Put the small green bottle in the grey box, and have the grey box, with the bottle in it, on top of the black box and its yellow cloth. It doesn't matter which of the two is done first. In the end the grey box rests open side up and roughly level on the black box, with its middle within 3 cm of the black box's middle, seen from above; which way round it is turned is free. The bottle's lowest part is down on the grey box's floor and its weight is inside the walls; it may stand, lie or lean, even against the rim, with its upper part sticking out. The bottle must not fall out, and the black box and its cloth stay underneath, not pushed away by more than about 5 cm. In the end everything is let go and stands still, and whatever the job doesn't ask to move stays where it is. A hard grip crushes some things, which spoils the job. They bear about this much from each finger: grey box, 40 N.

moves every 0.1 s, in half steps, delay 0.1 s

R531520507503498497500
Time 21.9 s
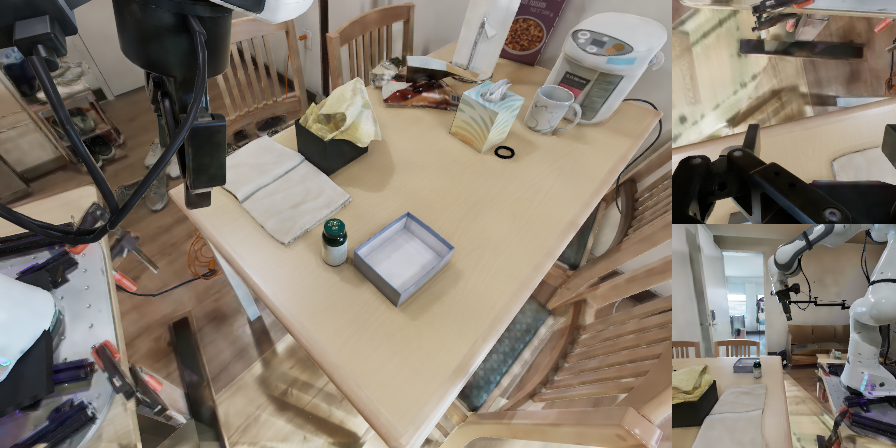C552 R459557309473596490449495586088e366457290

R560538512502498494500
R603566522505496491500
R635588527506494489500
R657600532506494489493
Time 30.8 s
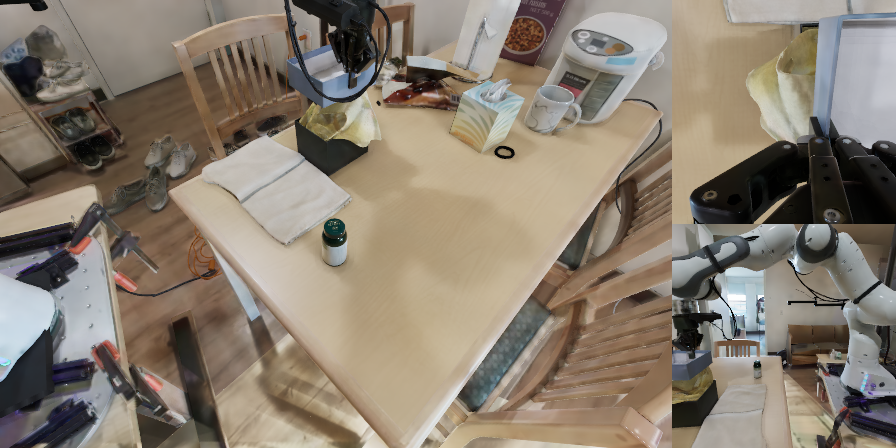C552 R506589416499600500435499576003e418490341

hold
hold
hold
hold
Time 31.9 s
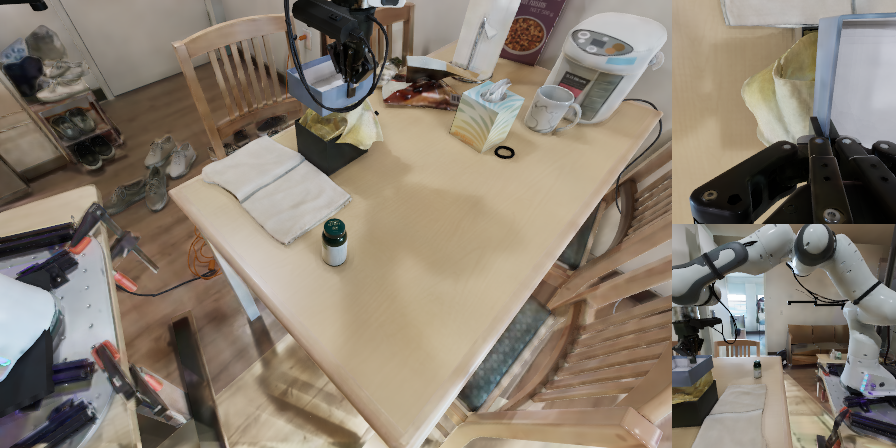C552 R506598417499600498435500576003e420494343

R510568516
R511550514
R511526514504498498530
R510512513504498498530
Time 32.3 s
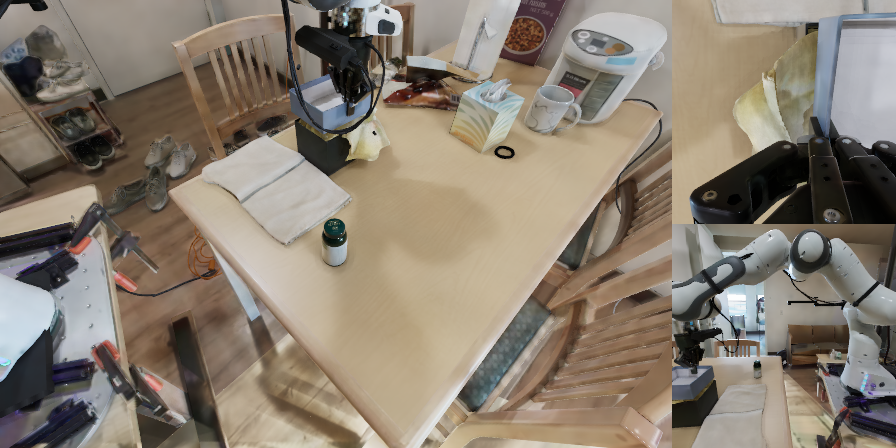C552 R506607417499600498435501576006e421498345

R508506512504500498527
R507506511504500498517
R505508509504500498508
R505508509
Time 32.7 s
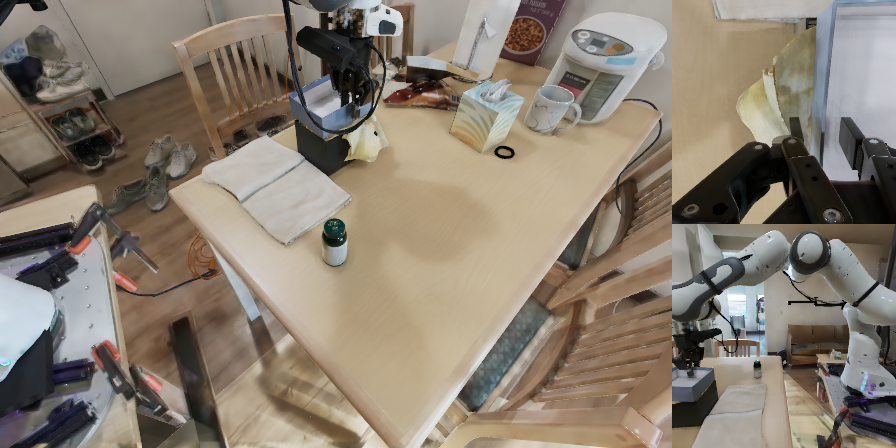C552 R506607418499600498435501576033e422499345

R504508508
R502508507
R501504506
hold
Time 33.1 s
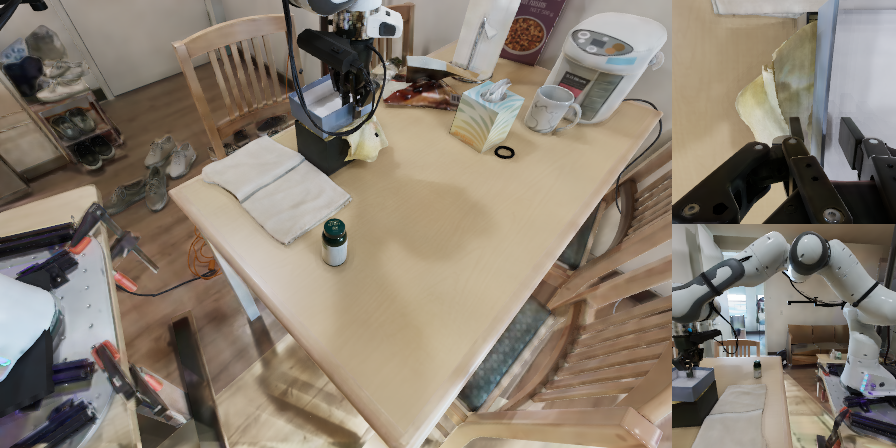C552 R507608418500600499434501576032e422499345

hold
hold
R500470500
R500444497
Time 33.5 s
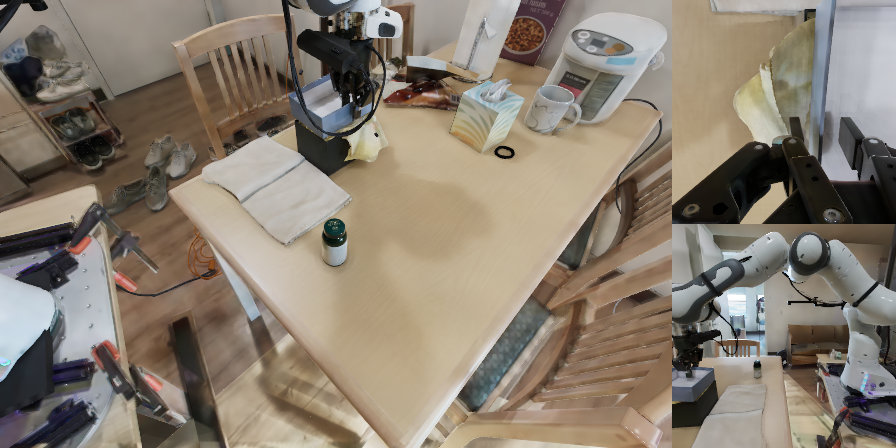C552 R507607419500600500434500575032e422499345

R496416492
R490394481
R479404444496500505500
R472422408496498505500
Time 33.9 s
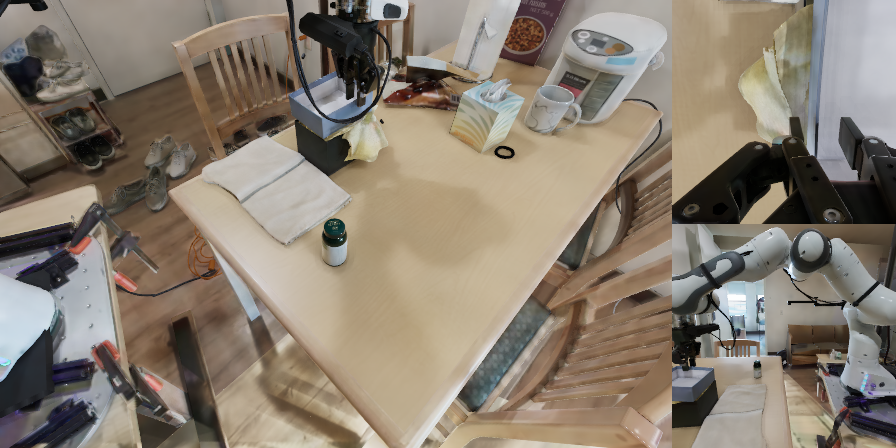C552 R510596420502600502435500576032e421495343

R461458358495498506515
R452486319495496506515
R446508297496496505527
R441518290497496503518
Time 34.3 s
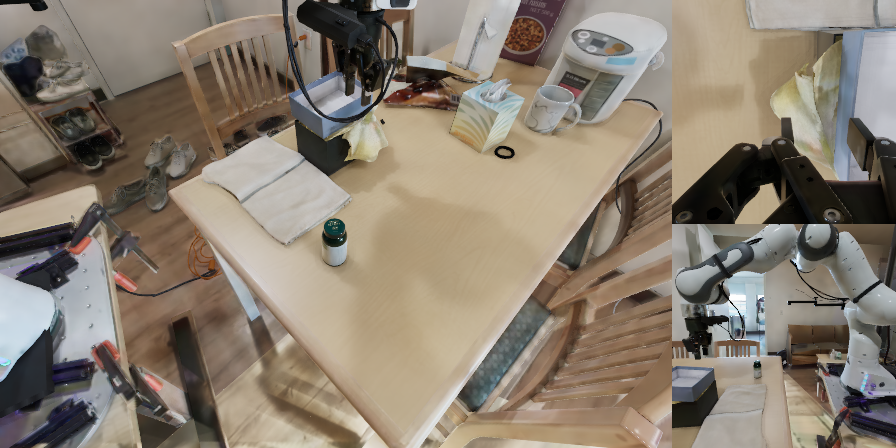C552 R509593401501600501436500577048e418485335

R436528290499496502529
R434532296499496502523
R433538304500494500525
R435544310502494501516
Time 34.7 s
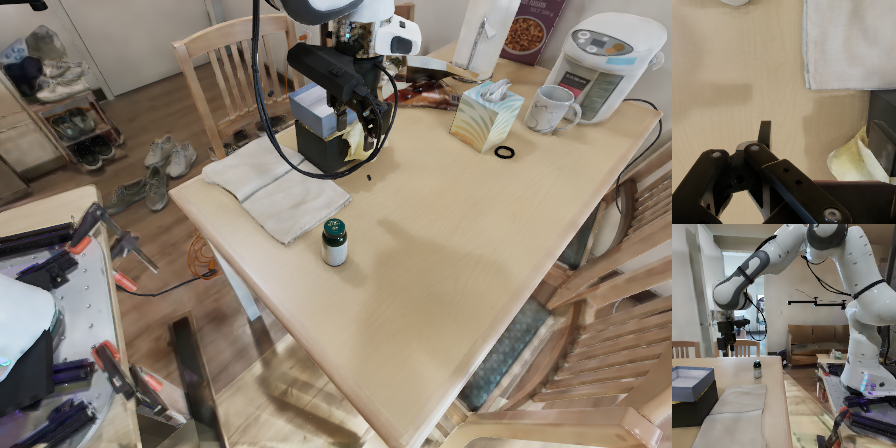C552 R506599372500600499436501577080e414476325

R437550327502496501508
R443554342
R450548384
R458542422
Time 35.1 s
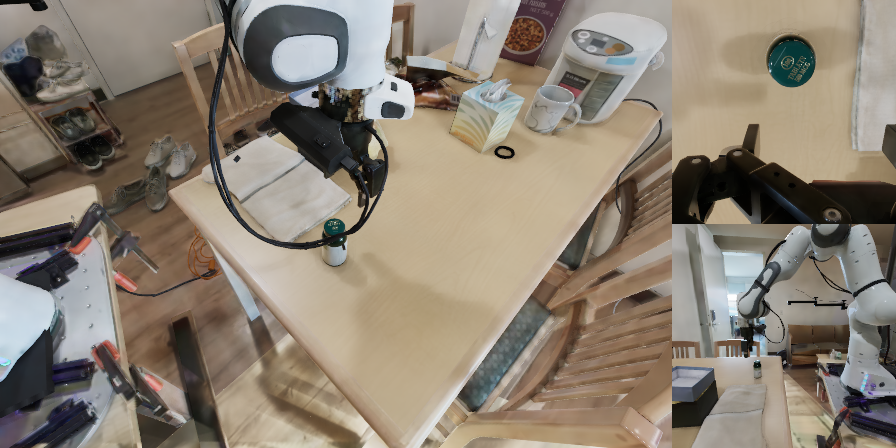C552 R501609348500600498436501577088e413473318

R466522459
R474506481
R480498489
R484494492
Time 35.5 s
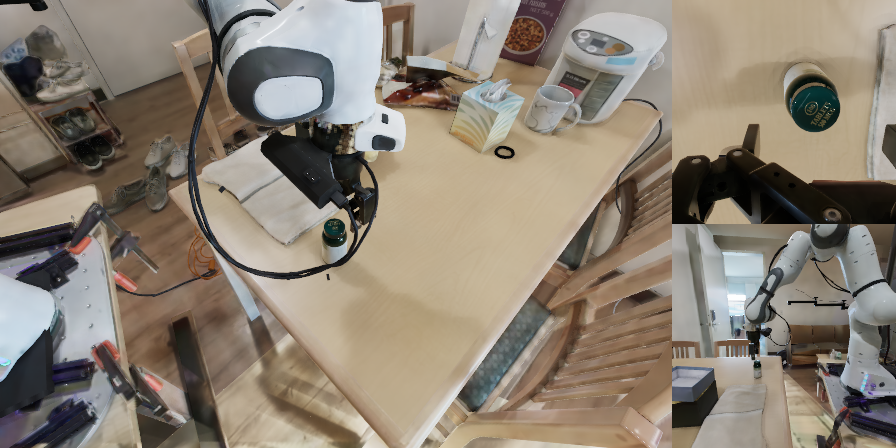C552 R499613344500600499435501576088e413472317

R484492492
R488492493
R492492494
R495494496
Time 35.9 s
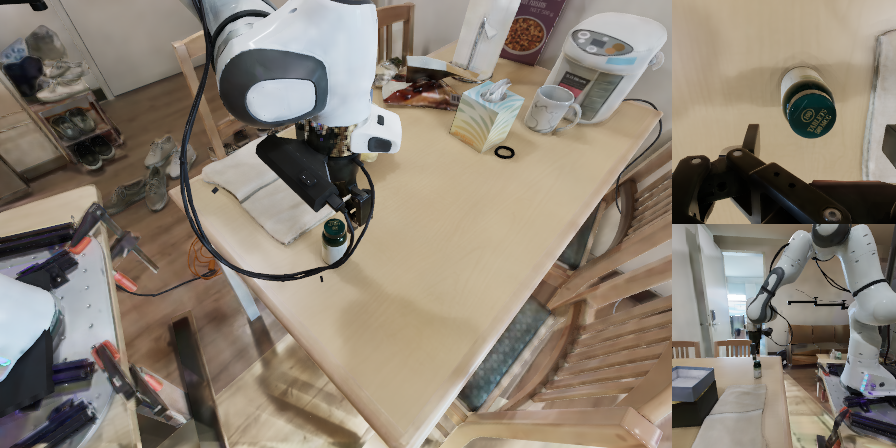C552 R497612343499600500435500576088e412471316

hold
hold
R502504504
R503504503
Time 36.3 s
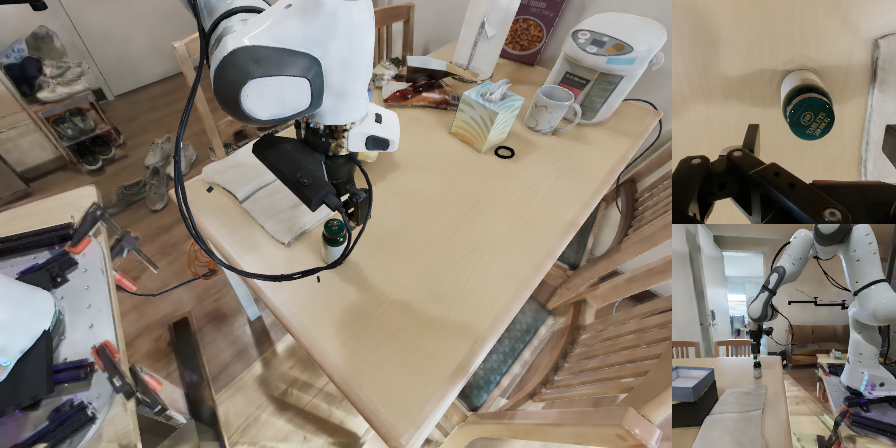C552 R497612343500600500434500575088e411471316

R503504503
R504504501
R504504501
R504504501
R504504501
R504504501
R504504501
R504504501
R504504501
R504502501
R504500501
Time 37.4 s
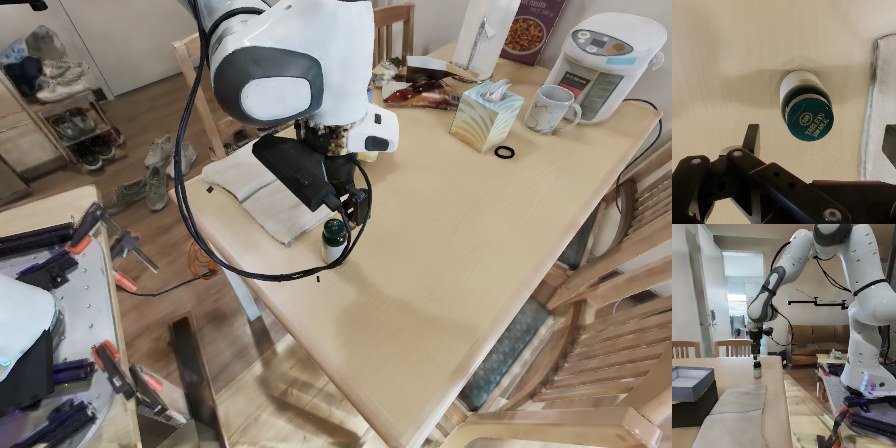C552 R497612343499600500434500575088e412471316

hold
hold
hold
hold
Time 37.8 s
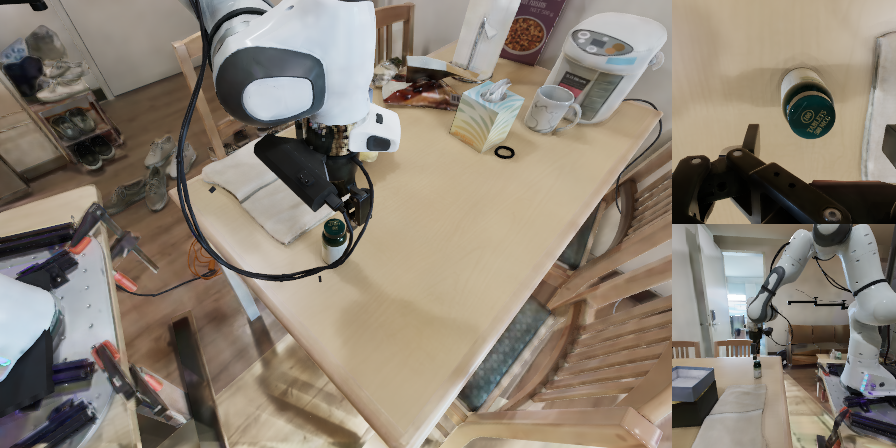C552 R497612343500600500434500575088e412472316

hold
R500528500
R502556501
R505586504
R508608506
R508600509
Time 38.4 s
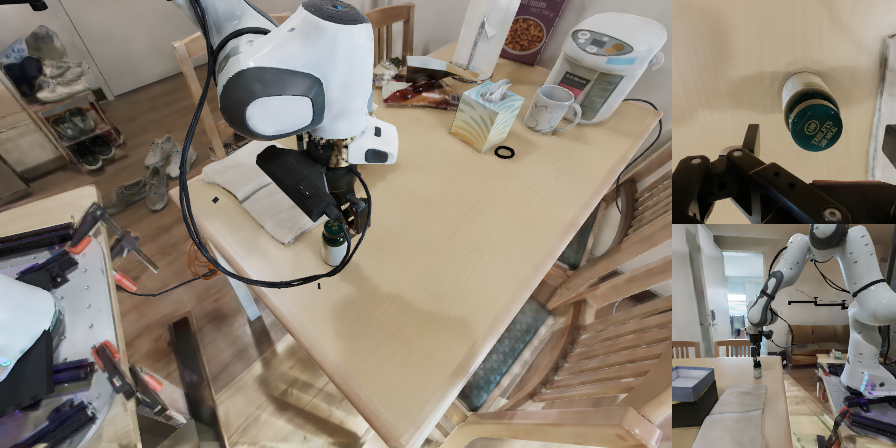C552 R497621343500600499435500576088e416475319

R510582510
R511548509503496500460
R509520508504496498460
R508502506504496498460
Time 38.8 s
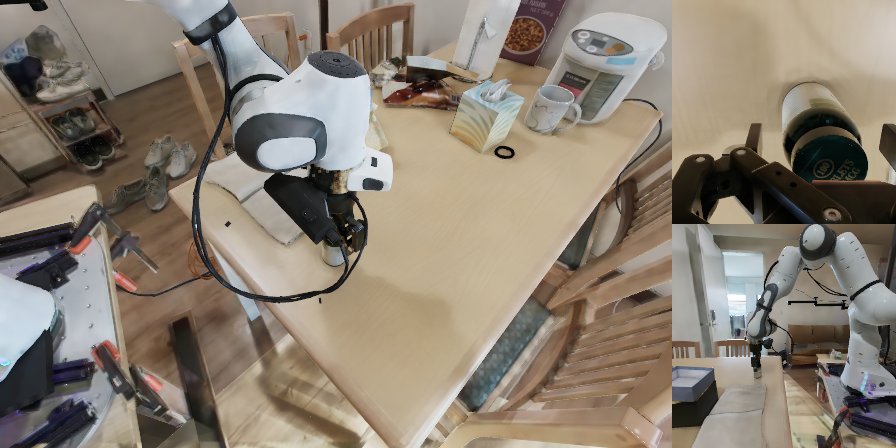C552 R498632343500600498436501577075e422481322

R505494504504496501460
R502494504504496501460
R499494504504496501460
R496496502502498501460
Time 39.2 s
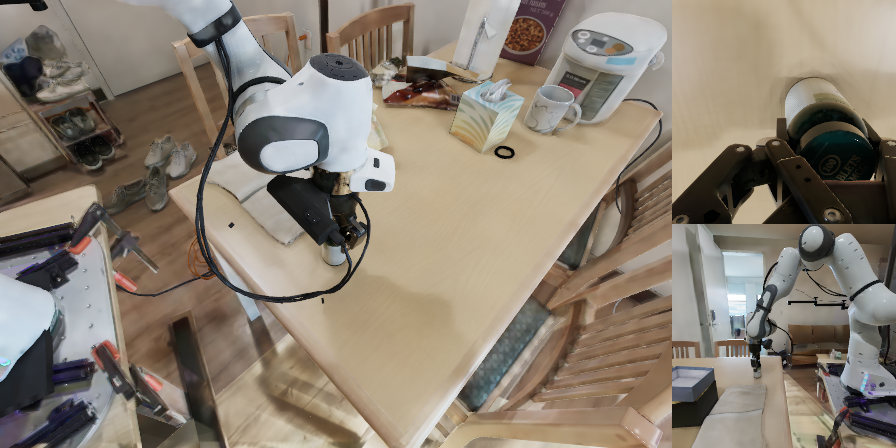C552 R499631344500600499435501576051e423482322

R497496500502498501460
R496496502502498501460
R496496502
R496496502
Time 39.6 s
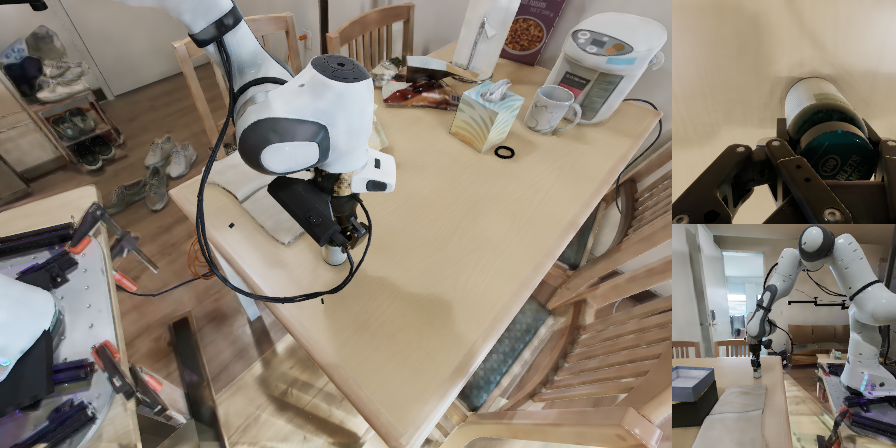C552 R499631344500600500434500575051e423482321

R496496502
R496496502
R491470498
R488444496
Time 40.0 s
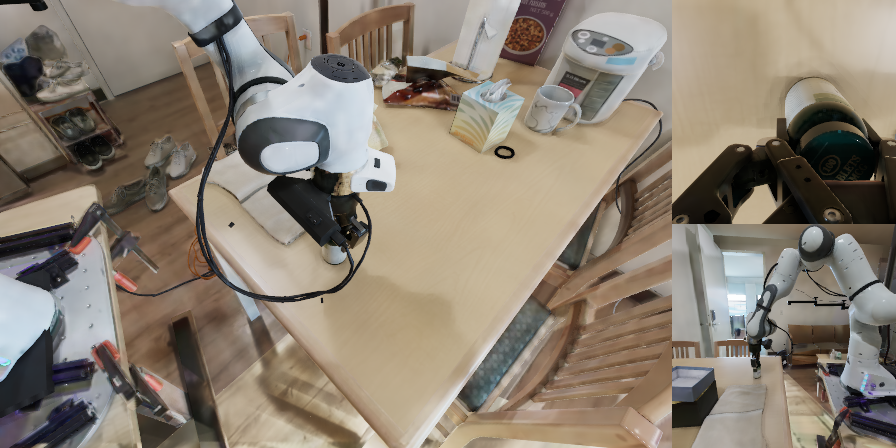C552 R499631344500600501434499575051e422480320

R486396504
R484358510
R483330533
R480320550
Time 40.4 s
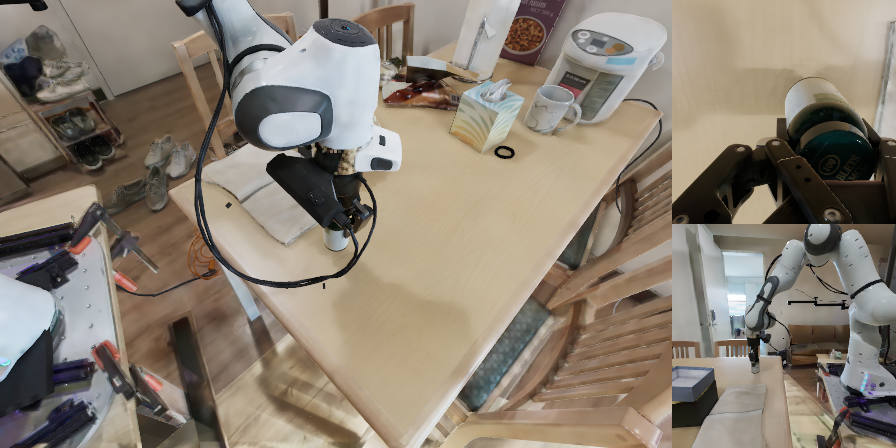C552 R500616348499600503433498575051e415475318

R478330578493504499490
R483348597493504499490
R489374618493504499490
R496394631493506499490
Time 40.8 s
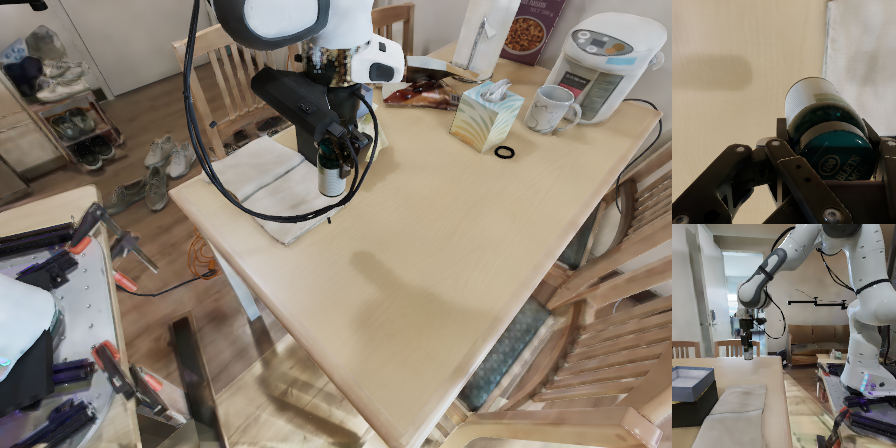C552 R496590363500600504433497574051e404467316

R503418645490506500490
R507432653490506500490
R512452662490506500490
R520468669490506500490
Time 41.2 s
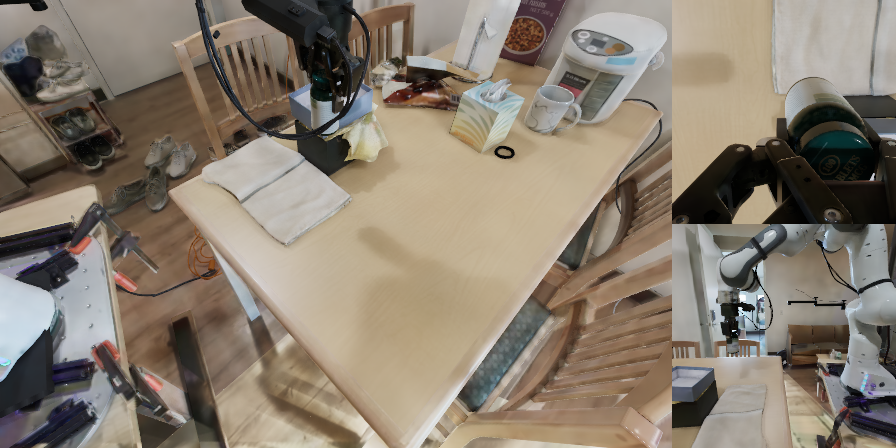C552 R493575387499600504432496574051e402468321

R525490672490506500490
R528506678490506500490
R530528669490508497490
R532546660490508497490
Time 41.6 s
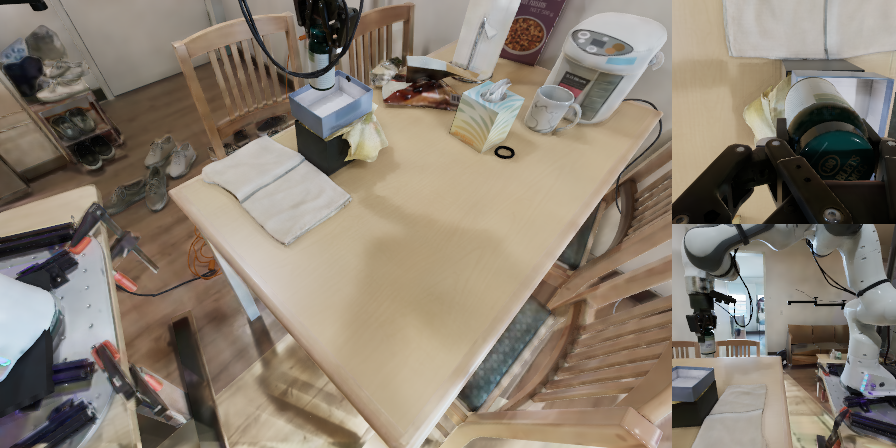C552 R492571413498600505432495573051e407475331

R532560619490508497490
R532568581490506497490
R531554541490506497490
R529534516491506495490
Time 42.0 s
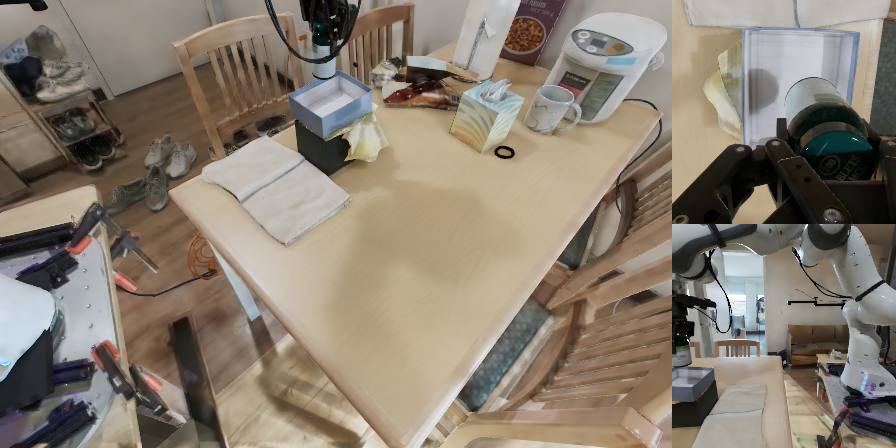C552 R493578428497600504432496573051e413485340

R522516505491506495490
R517506501491506495490
R515506497491508495490
R514510496491508495490
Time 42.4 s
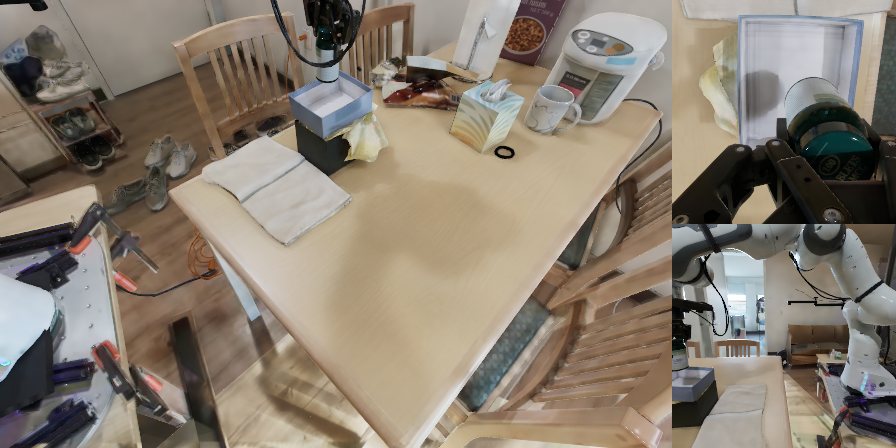C552 R495579429498600503433496574051e414488342

R511514499493506497490
R507512501495502496490
R503508503
hold
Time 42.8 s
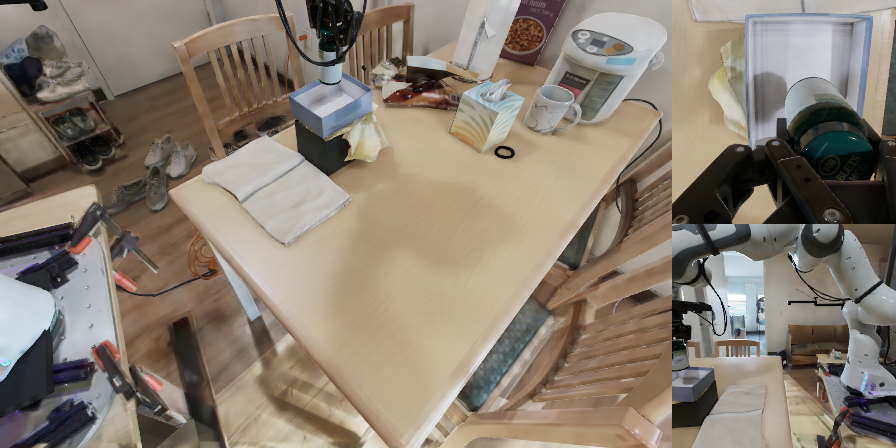C552 R496581429499600500434500575051e415489343

hold
R501496498
R500496497
hold
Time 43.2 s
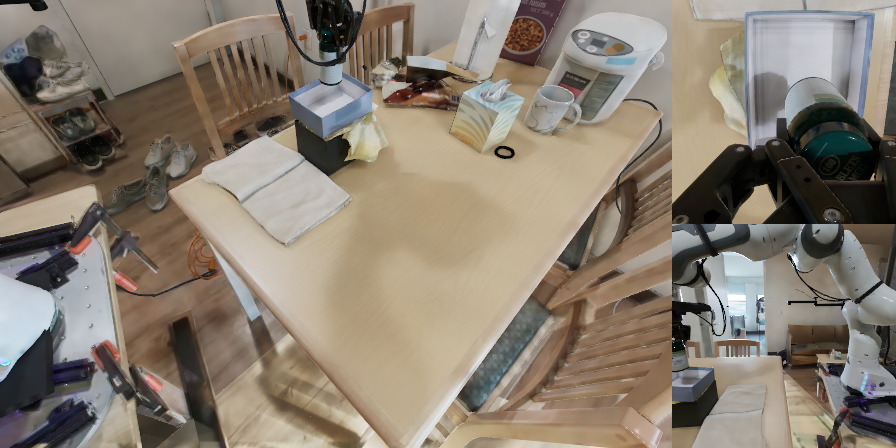C552 R496581429500600500434500576051e415490344

hold
hold
hold
hold
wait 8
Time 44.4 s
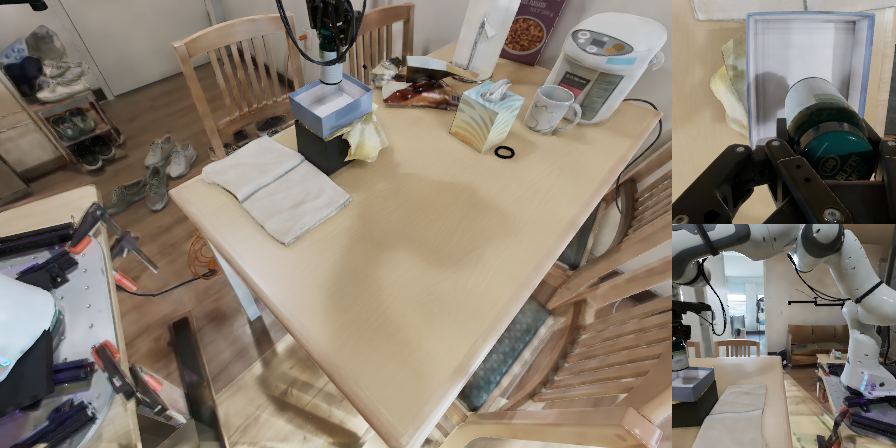C552 R496580429500600500434500576051e415489344

hold
hold
hold
hold
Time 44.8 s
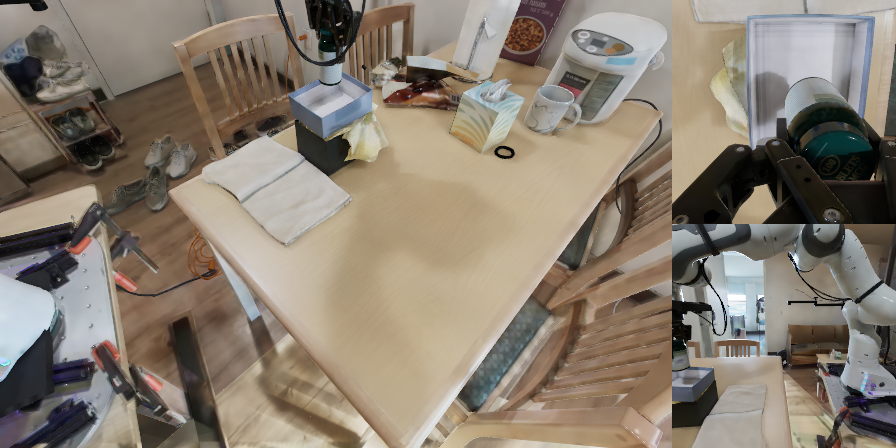C552 R496580428500600500434500576051e414489343

hold
hold
hold
R500520503
R500540503
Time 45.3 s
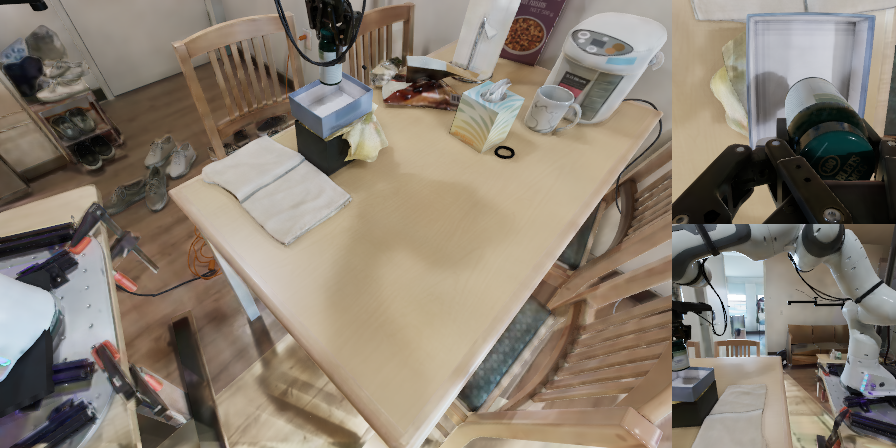C552 R496580429500600500434500575051e415489344

R502568504
R502590507
R504596508
R505596509500502503490
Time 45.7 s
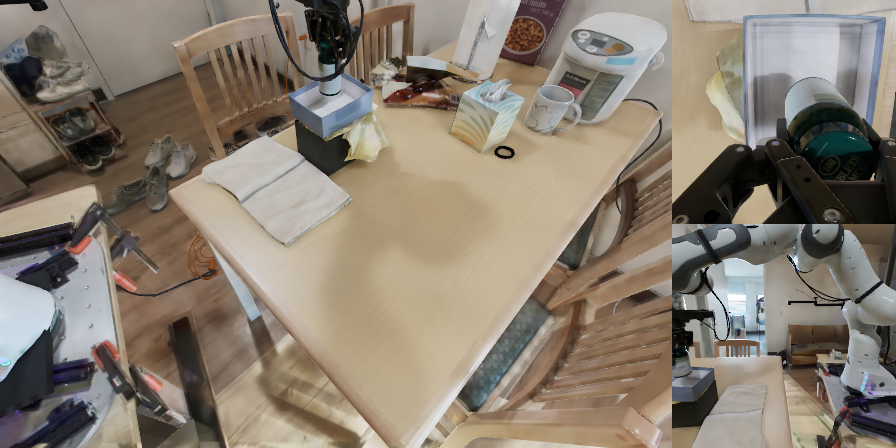C552 R495590428500600500434500575051e415491344

R507578511
R508558512
R508534512502502501528
R508518512502502501528
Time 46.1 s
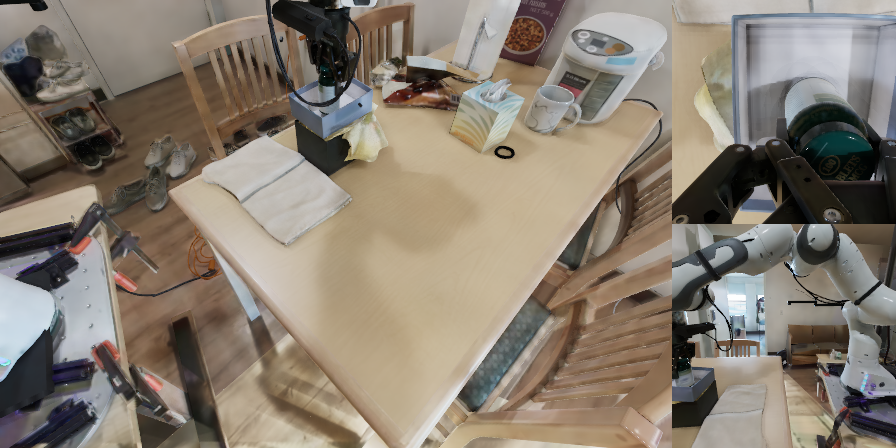C552 R495600428500600499434500575051e417494346

R507510511502502501528
R507506511502502501520
R507508511502502501511
R507508511
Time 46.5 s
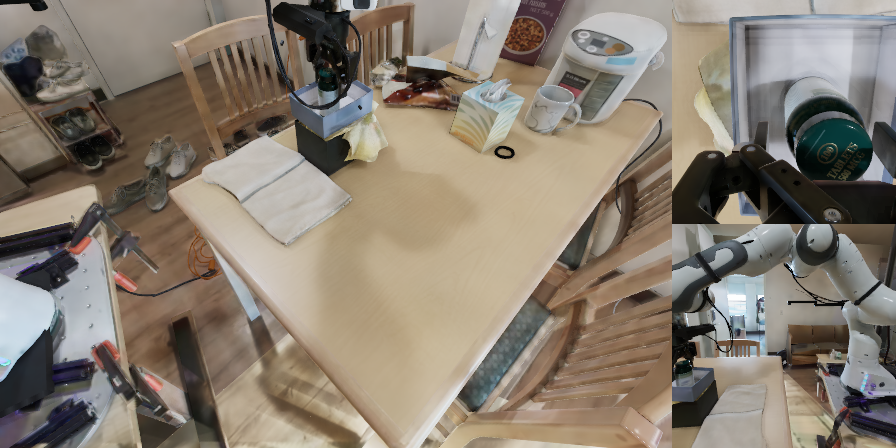C552 R495600428500600499434500575079e417494346

R507508511
R507508511
R505506509
R503506505
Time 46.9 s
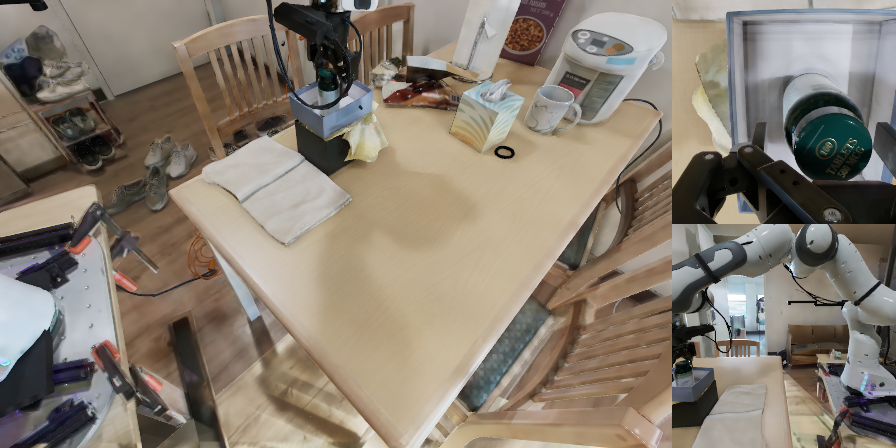C552 R496600429500600500434500575079e418495347

hold
hold
R498496496
R497474495500500500505
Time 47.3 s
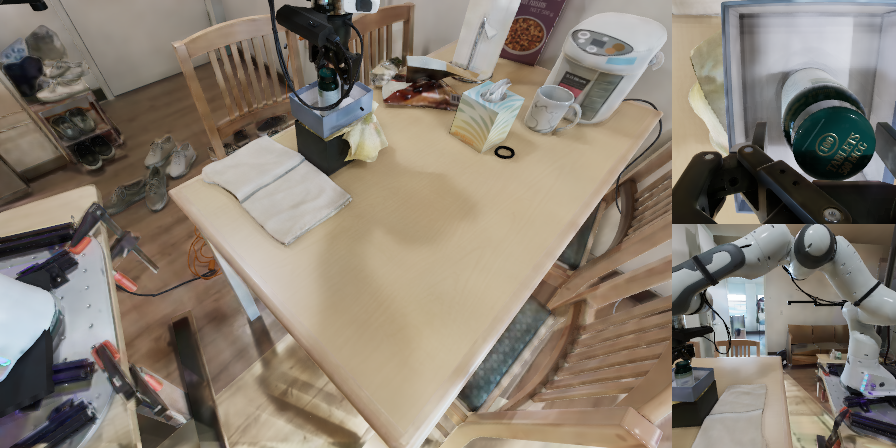C552 R497601430500600500434500576079e418497347

R495452496499500502505
R494416495499500502509
R491384492499500502505
R483366483
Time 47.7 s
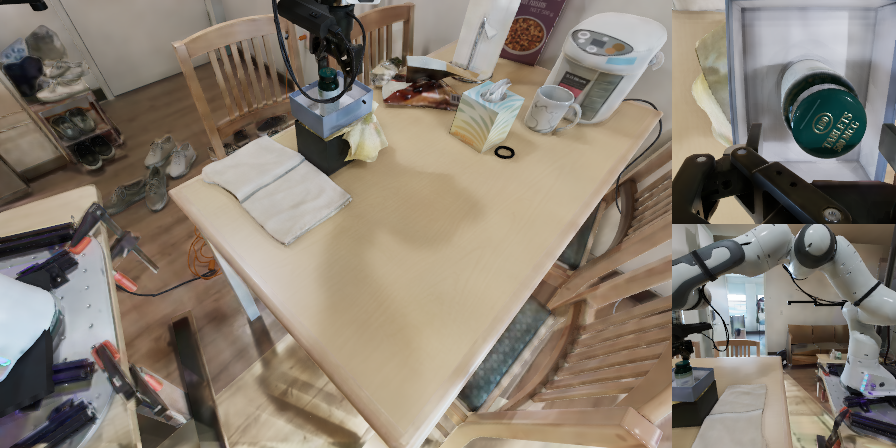C552 R498594431500600501435499576088e417495346

R473362476
R454382458
R439404445
R436434440
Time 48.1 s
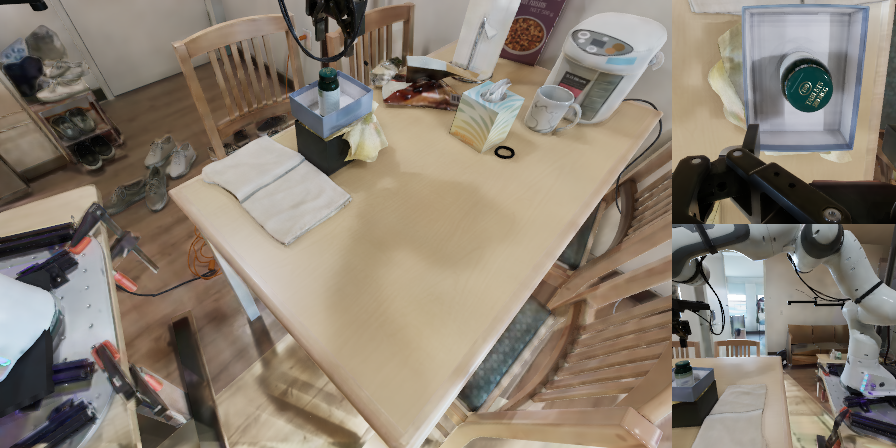C552 R496575430501600502434499575088e414488343

R434456439
R446476449
R459490459
R471498469
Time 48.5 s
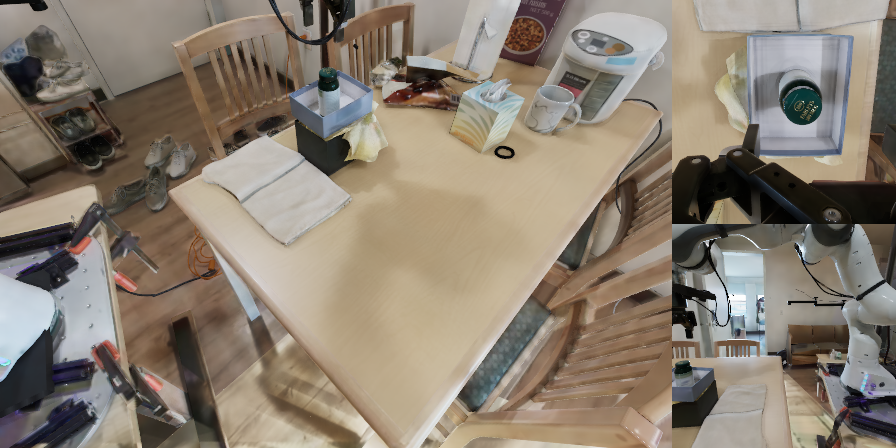C552 R491569425500600501434499575088e410481339

R476502475
R481500479
R482498480
R485496483
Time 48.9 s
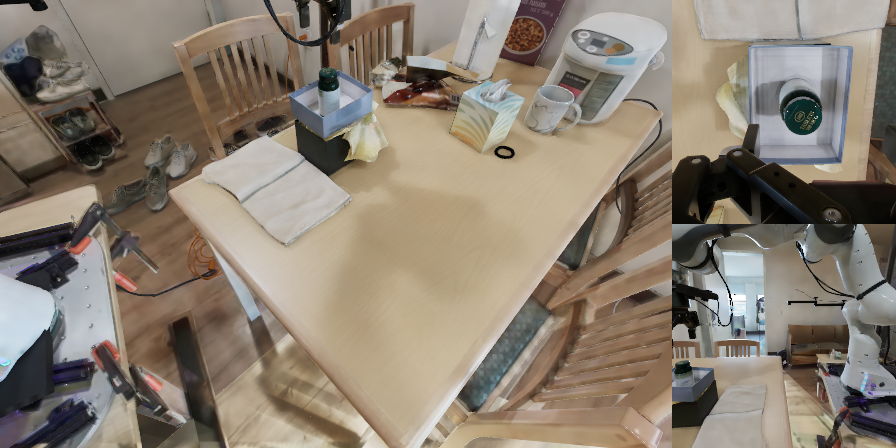C552 R489569424499600500434499575088e409479337

R489500488
R494504492
R497508497
R500508500
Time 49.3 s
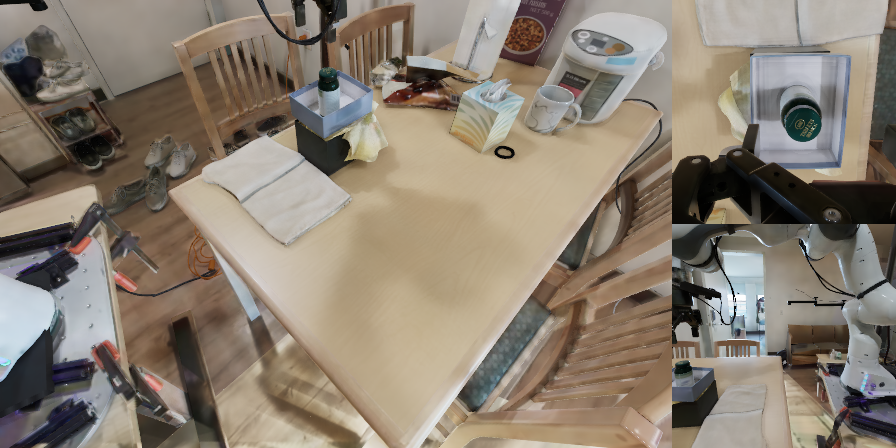C552 R487569422499600500435499576088e407477336

R503506503
R505502504
R505500504
R505500504
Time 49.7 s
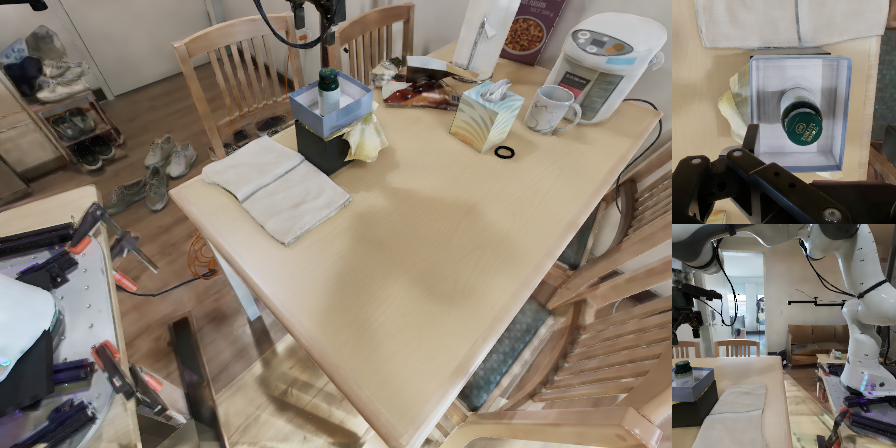C552 R487569422499600501435499576088e407477336

R505500504
R505500504
R505500504
R506500502
R506500502
R506500502
R504500501
R504502501
R503504500
R503504500
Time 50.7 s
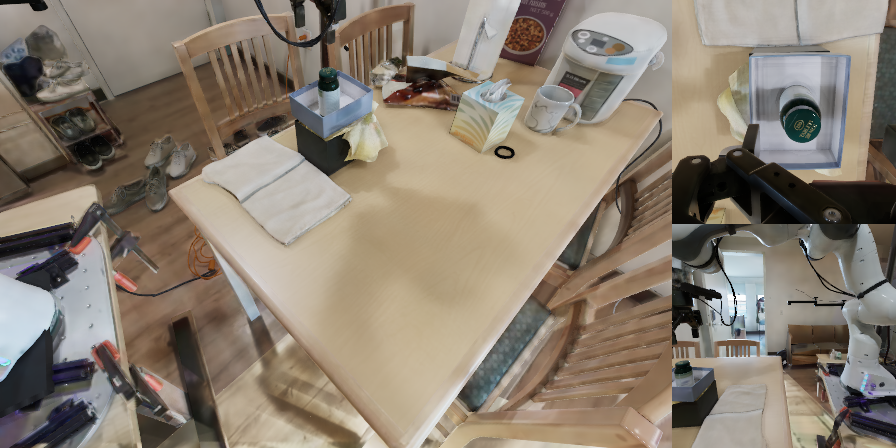C552 R487569422500600501435499576088e407477336

hold
hold
hold
hold
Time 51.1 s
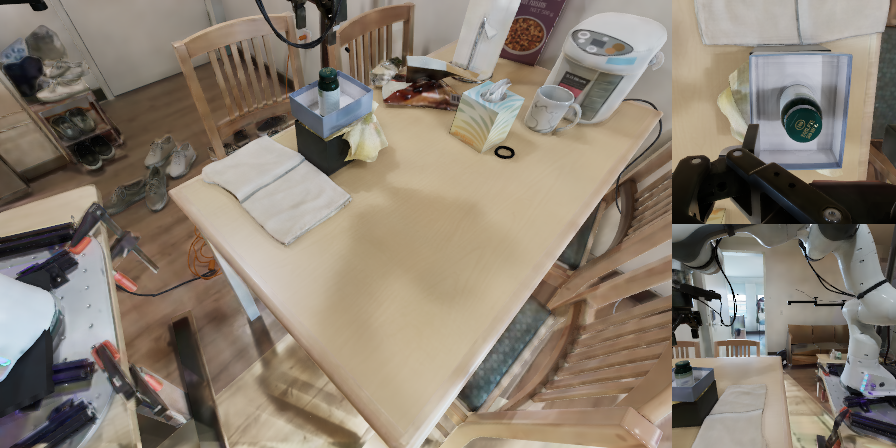C552 R488570422500600501435499576088e407478336

hold
hold
hold
hold
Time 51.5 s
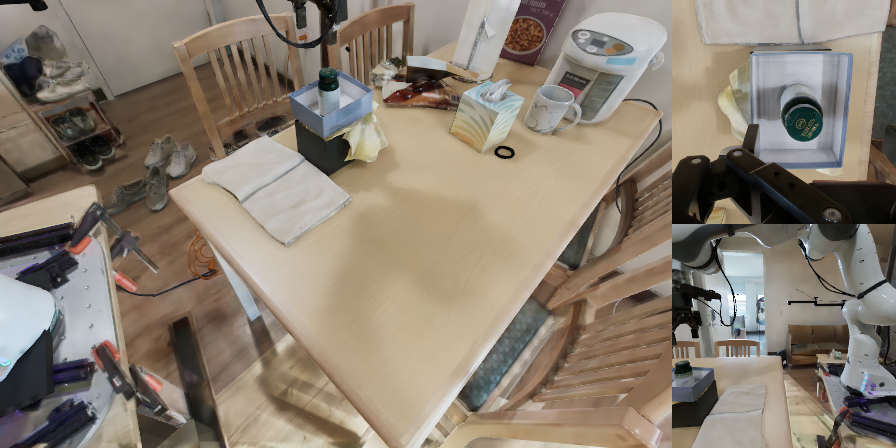C552 R488570422500600501435499576088e407478336

hold
hold
hold
hold
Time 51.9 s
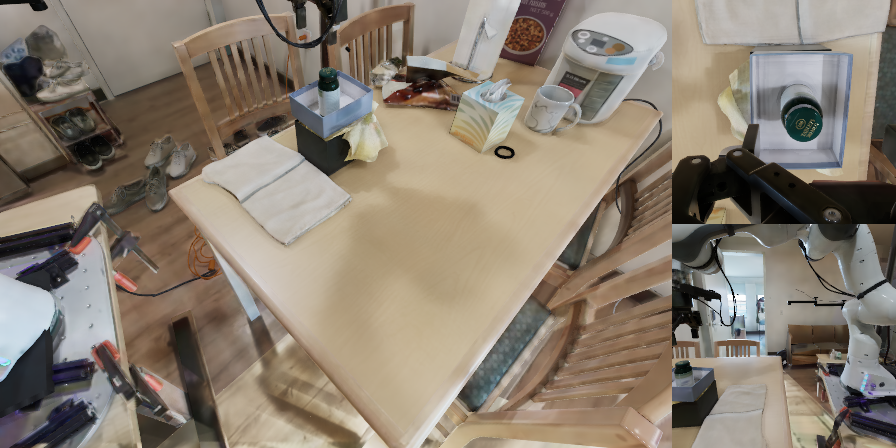C552 R488570422500600500435499576088e407478336

hold
hold
hold
hold
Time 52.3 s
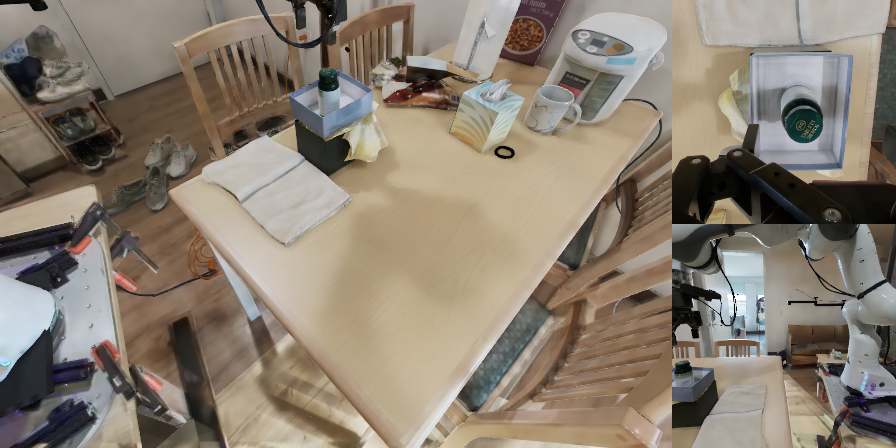C552 R488570422499600500435500576088e407478336

done
